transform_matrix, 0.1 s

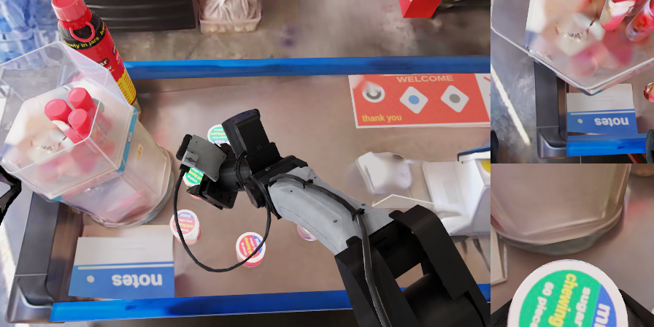R 385 60 54, 23 70 -68, 95 -30 1, 56. L 272 291 316, 47 0 -88, -1 -100 -1, 98. Camera 118 -27 711, 41 -1 -91, -1 -100 0
right matrix: 0.196 0.954 0.228 0.385 0.647 -0.300 0.701 0.060 0.737 0.010 -0.676 0.054; gripper: 0.056
left matrix: 0.881 -0.015 0.473 0.272 -0.019 -1.000 0.005 0.291 0.473 -0.013 -0.881 0.316; gripper: 0.098

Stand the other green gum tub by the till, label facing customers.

right matrix: 0.201 0.941 0.271 0.392 0.633 -0.336 0.698 0.056 0.748 0.032 -0.663 0.087; gripper: 0.046
left matrix: 0.881 -0.015 0.473 0.272 -0.019 -1.000 0.004 0.291 0.473 -0.013 -0.881 0.316
